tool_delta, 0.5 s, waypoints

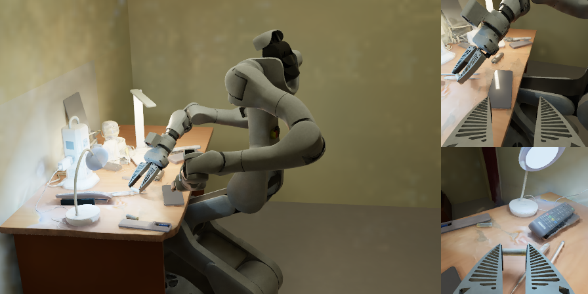R -323 762 1650, -48 58 -66, -81 1 59, 48. L -121 726 1558, -14 58 81, 98 0 17, 93. Base. Camera 818, 0 34 94, 100 0 0

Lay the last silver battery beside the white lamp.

R515469535508500494495 L500500500500500500501
